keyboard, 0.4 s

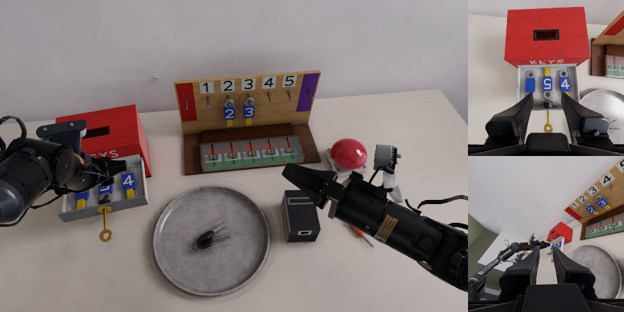R 94 411 284, -81 5 58, 34 85 40, 25. L -287 545 365, -11 88 46, 97 0 24, 54. Camera 698, 0 79 61, 100 0 0

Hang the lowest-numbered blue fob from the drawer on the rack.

L> a28 f14 w14 i1 e1 x12
